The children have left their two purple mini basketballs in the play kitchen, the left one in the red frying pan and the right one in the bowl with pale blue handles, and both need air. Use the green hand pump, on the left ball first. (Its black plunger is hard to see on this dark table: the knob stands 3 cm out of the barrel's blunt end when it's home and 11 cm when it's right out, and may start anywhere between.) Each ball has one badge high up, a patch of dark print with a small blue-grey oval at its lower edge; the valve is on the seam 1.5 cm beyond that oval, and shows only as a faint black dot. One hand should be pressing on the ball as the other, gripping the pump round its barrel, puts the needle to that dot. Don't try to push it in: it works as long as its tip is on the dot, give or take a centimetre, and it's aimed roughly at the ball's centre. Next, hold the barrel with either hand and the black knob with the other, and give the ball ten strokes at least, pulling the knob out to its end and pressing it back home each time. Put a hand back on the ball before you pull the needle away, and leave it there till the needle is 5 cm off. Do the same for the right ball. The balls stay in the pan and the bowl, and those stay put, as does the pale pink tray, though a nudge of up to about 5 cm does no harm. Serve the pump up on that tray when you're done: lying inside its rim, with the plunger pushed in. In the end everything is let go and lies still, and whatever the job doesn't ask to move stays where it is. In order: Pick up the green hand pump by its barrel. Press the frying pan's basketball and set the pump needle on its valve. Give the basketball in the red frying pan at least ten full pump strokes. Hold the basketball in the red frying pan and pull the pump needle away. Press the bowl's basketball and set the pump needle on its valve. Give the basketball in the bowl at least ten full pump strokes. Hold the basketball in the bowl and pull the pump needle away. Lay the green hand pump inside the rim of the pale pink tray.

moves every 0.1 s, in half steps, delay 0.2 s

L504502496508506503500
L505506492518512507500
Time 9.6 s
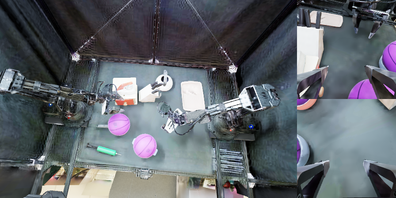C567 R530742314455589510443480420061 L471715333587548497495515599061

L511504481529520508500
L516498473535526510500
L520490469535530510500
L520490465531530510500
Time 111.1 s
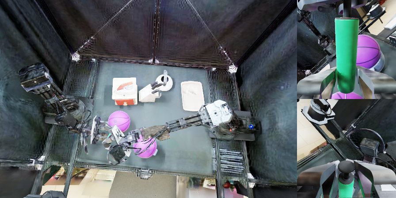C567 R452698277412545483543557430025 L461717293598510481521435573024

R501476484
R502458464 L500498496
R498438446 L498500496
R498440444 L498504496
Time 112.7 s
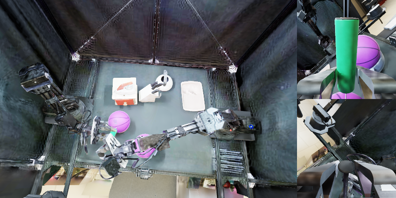C567 R450687267413547485543557430025 L461717293598510481521435573024

R512522527 L500496500
R512532535 L500496500
R512522525 L500496500
R509516521
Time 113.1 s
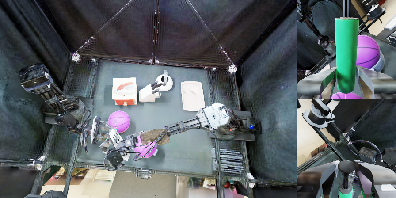C567 R451694273413547485543557430025 L461717292598510481521435573024

R509514519
R507504512
R507504508 L500496498
R504490496 L500496498
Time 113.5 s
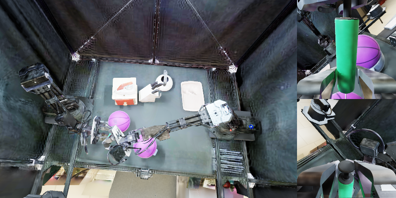C567 R452698277412545483543558431025 L461717293598510481521435573024

R503476484
R500454464
R499440450
R498436444 L498504498
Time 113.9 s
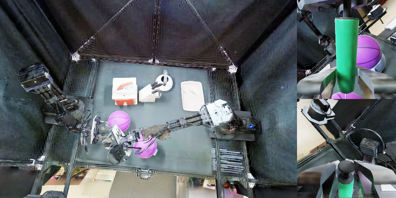C567 R452697277413547485543557430025 L461716293598509481520436574024

R502434438498496504490 L500510502
R502434440498496504490 L500510502
R504440444496496506490 L500508500
R505444450496496506490 L500506500
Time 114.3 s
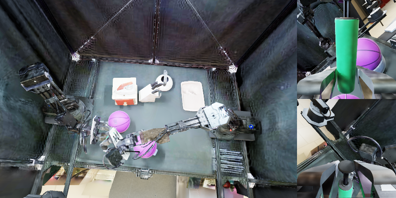C567 R450692272414549486543557430025 L461715292598508480520436574024

R505448452496496506490
R505452458496496506490
R507454461496496506490
R507456461494496506490
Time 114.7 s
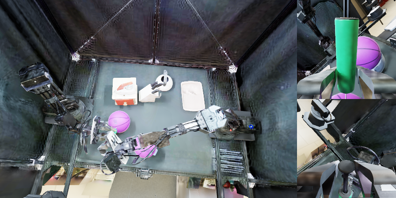C567 R450688269414549486543557430025 L461716292598509481521436574024

R507456461494496504490
R507452459494494506490
R508458463496494506490
R510464467496496506490
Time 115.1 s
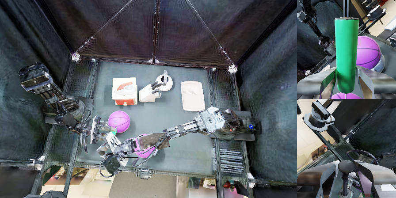C567 R450686267414549487543557430025 L461716292598509481521436574024

R510464469496496506490
R510464469496496506490
R510466469494496506490
R508466471494496506490
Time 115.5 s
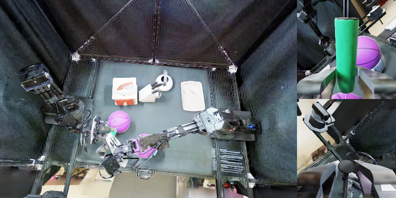C567 R450686267414549487543557430025 L461716292598510481521436574024

R508470473496496504490
R509472477496496504490
R507484487
R504494494
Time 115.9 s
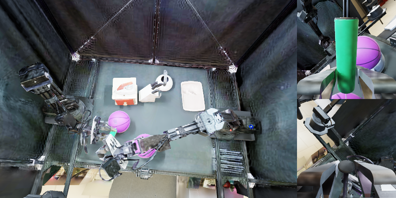C567 R450683264413547485543557430025 L461716292598510481521436574024

R504494494
R504494494
R504494494
R504494496
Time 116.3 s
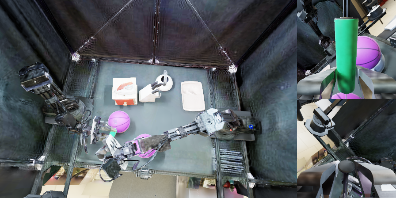C567 R450682264413547485543557430025 L461716292598510481521436574024

R504496496
R504496496
R502498496
hold
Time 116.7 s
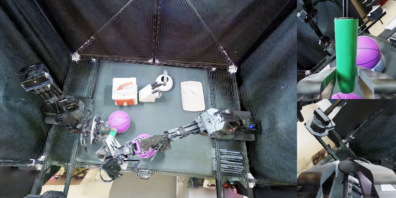C567 R450682264413546484543557430025 L461716292598510481521436574024

hold
R503512510
R503524520
R505546538 L500500500
R502566556
R496566558500504496490
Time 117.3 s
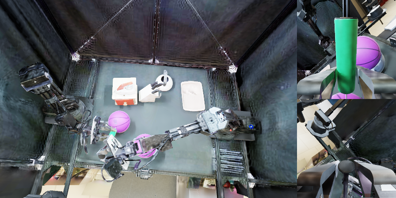C567 R452682263412544482543558431025 L461716292598510481521436574024

R491580573501506492490 L500500500
R491590581501506492490
R493578573503506492490
R493574569504508494490
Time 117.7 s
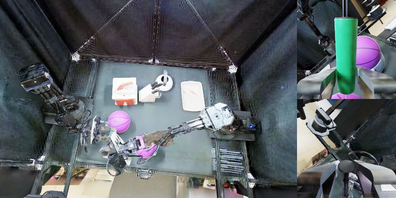C567 R453688269412543480544557431025 L461716292598510481521436574024

R494570565504506494490
R492560557504506494490
R491550547503506492490
R490528529503506492490
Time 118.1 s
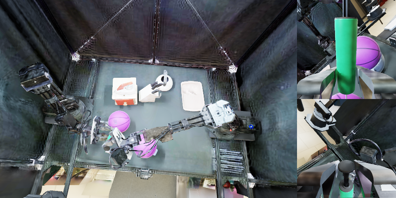C567 R453694273412543481543557430025 L461716292598510481521436574024

R489512517504506494490
R488490499504506494490
R484472477504504496490
R485480481 L498504500
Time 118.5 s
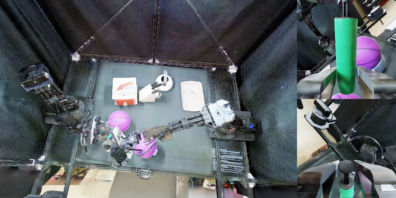C567 R453692273413545482544556430025 L462716292598509481520436574024

R485480479 L498504500
R482476475 L498504500
R483484483 L500504502
R483490489 L500504502
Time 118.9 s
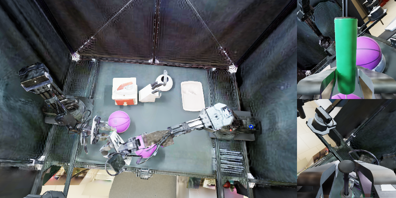C567 R453685266413545482544556430025 L462716293598509481520436574024

R481492489
R485494493
R490496495 L500504504
R494512506 L500506504
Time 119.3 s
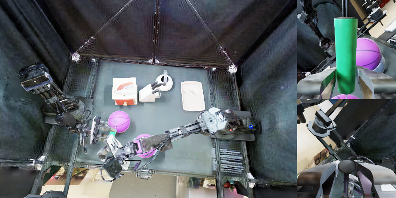C567 R452681263414548483544555429025 L461715292598508480520436574024

R493526518 L500506504
R497546538 L500506506
R498560560 L500502504
R496558558
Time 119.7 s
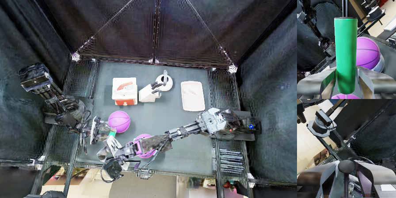C567 R452683263413546482544556430025 L461717292598510481521435573024

R493574573502506496490 L502494498
R492588583502506496490 L502494498
R491578577502506494490 L502494498
R491574573504508494490 L502494498
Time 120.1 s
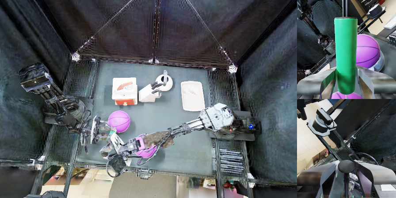C567 R453688268412543480544557431025 L461717293598511481521435573024

R493572569504506494490 L502494500
R492562561504506494490 L502496500
R491550551503506492490 L502496500
R490528531503506492490
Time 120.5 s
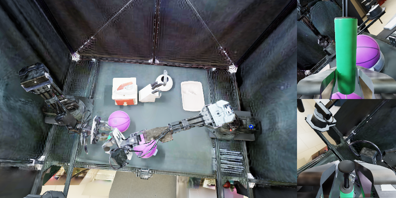C567 R453694273412543480544557430025 L461717293598510481521435573024

R489512519504506494490
R488492497504506494490
R484470477504504498490
R485478481
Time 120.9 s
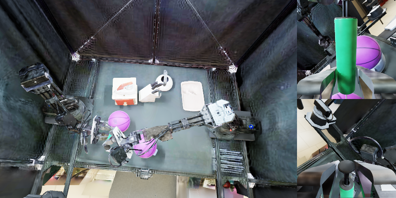C567 R453693273413545481544556430025 L461716293598509481520436574024

R483478479506502498490
R480474475506504498490
R483484483506504498490
R483488489506504498490
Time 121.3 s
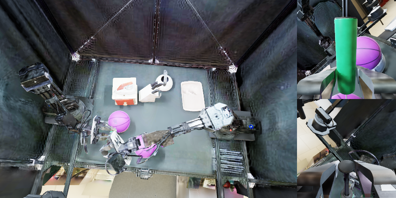C567 R453683265413545481544555429025 L461716293598509481520436574024

R481488491
R485492493 L498504502
R490494495 L498506504
R492512507504498504490 L498506506
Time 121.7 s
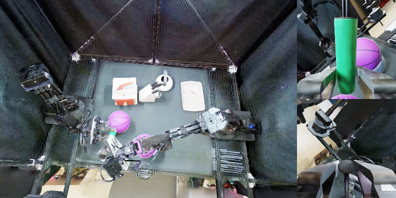C567 R452681263414548484544554428025 L461715292598508480520436574024

R495524518504498506490 L498508506
R497546538504498504490 L498508506
R498560554 L500504506
R494562563
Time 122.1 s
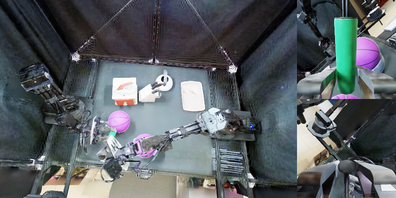C567 R452682263413545482544556429024 L461716292598510481521435573024

R492568567504504496490 L500496498
R490570567504506494490 L500494496
R490568565506506494490 L500494496
R490560559506506494490 L500494498
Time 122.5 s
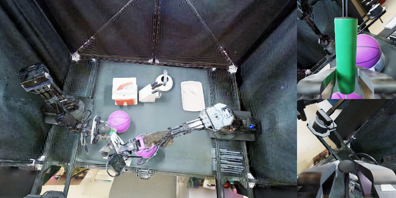C567 R453687267412543480544556430024 L461717293598510481521435573024

R490556555506506494490 L500496498
R492552553506506494490
R491552551506506494490 L500496500
R491548549506506494490
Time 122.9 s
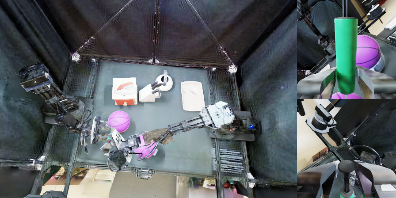C567 R453691270412544480544556430025 L461717293598510481521435573024

R491548549506506494490
R491550549504506494490
R491548549504506494490
R489544545506506494490
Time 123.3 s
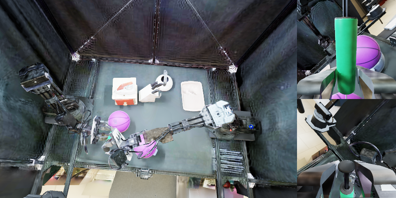C567 R453692272412543481543557430025 L461717293598510481521435573024

R491540541506506494490
R491540541506506494490
R491540539506504494490
R491538539506504494490
R492536533504504494490
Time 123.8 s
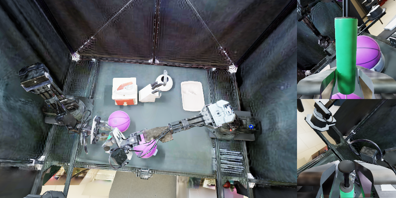C567 R453693273412544481543557430024 L461716293598510481521436574024

R492528525504504496490
R493524520
R495516512
R497508508
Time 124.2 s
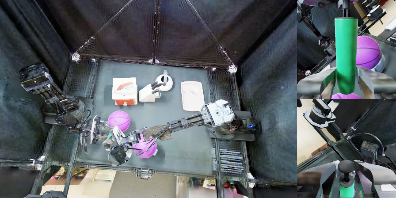C567 R453697276413546483543556429024 L461716293598509481521435573024

R498502504
hold
hold
hold
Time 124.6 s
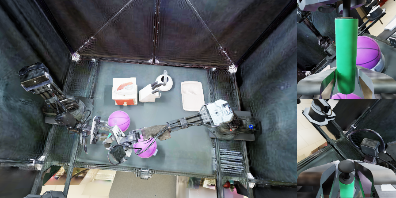C567 R452698277413546483543556430024 L461716293598509481521435573024

hold
R500502502
R498502502
R498500502500500500515
R500500502500500500515
R500500502500500500512
R502492498 L500498494
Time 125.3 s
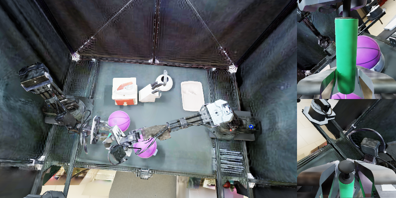C567 R452699277413547484544557431037 L462716293598510482520436574024

R502490494 L498500494
R502490494 L498500494
R502490494 L498500496
R520474497498500502510 L498502496
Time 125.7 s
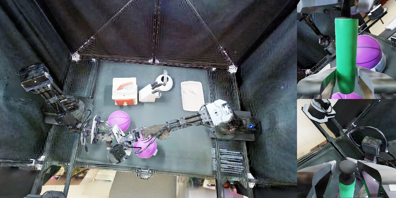C567 R452700278413547484544557431038 L462716293598510482520436574024

R540460495498500502510 L498504496
R557452508491506493505 L498504496
R563448514487510485500 L498502496
R554474530484516477500
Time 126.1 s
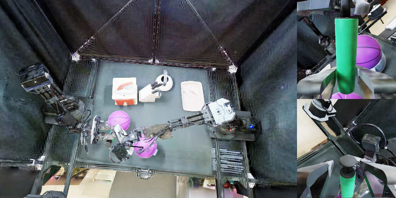C567 R457697279414549485544555429047 L461717293598510482520435574024

R541498547482520473500
R528518564482522471500 L500500500
R521526579480522469500 L500498500
R514514559487516481500
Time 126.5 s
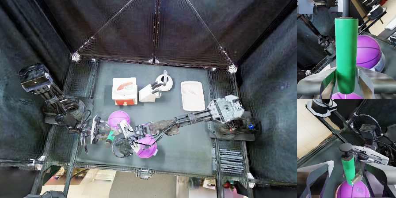C567 R464697283420559487545543422047 L461717293598510481520435573024

R506514556487516483486
R502520554487516481486
R499518544489514485491
R494532557489518483500
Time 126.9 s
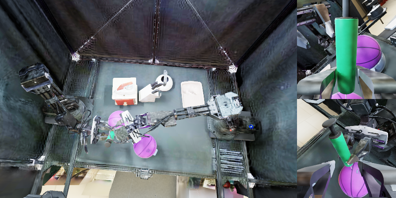C567 R466702295429569490541530414038 L461717293598510481520435574024

R492540559487520479500
R493532547489514483500
R488534553487516481500
R484540555485520479500
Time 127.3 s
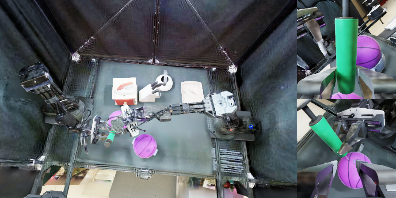C567 R466709305437578492534518408033 L461716293598510481520436574024

R487532543489516483500
R485528539491514485500
R480524533491514485500
R485518521491510489500
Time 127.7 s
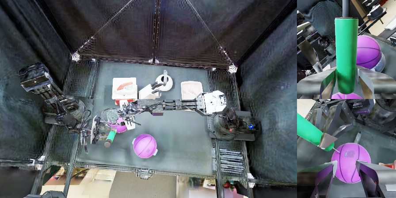C567 R464715313446584492527508404033 L461716293598510481520436574024

R487516517493508492500
R487516515496508494500
R489520511496506496500
R493520509
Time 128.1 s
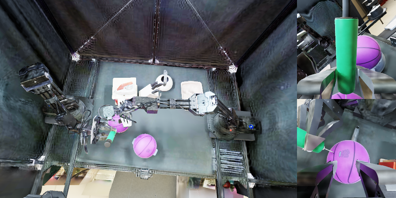C567 R462720316451587491522502402033 L461716293598510481520436574024

R494510504
R496510504
R498516502
R500518504
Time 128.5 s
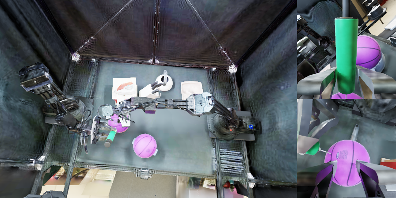C567 R461722316451587491521501402033 L461716293598510481520436574024

R502520504
R500520504
R500516504
R500514504
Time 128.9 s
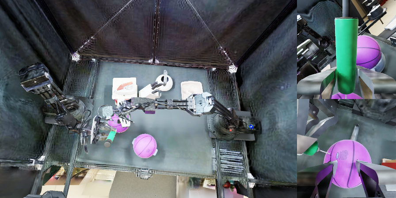C567 R461724316451587491520501402033 L461716293598510481520436574024

R502512504
R502510504
R502508504
R500506504
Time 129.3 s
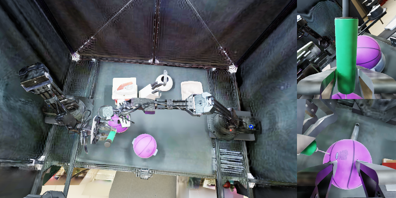C567 R461725316451587491520501402033 L461716293598510481520436574024

R502506504
R502506504
R502506504
R502504502
R502506502
R502506502
R502506502
R502506502 L499486488
R502504502 L498472476
R502504502 L493454458
R502506502 L493444448
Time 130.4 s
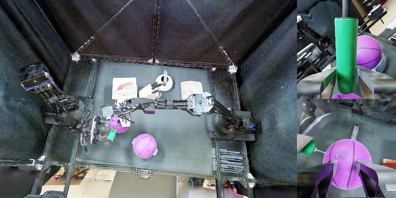C567 R461725316451586491520501402033 L461714292598509482520435573024

R500504502 L493460462
R502504502 L493458462
R502504502 L493450454
R502504502 L493458458
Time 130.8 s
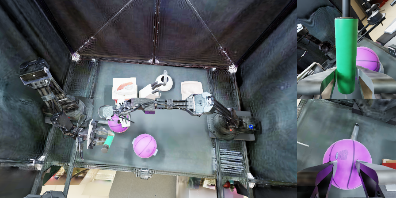C567 R461725316451587491520501402033 L461707285598510482520435573024

R502504502 L514478465500494506490
R502504502 L536492470503484512490
R508494495502494496500 L558500466505480514490
R515484489502488494500 L572506465505480514490
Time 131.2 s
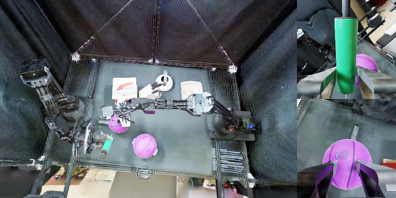C567 R461725316451587491520501402033 L462701278598513485520434573024

R519474485501486492500 L574508467505482514490
R528470472501482492500 L576510465503484512490
R535466458502478494500 L576510465503484512490
R539464451502476496500 L576508467503484510490
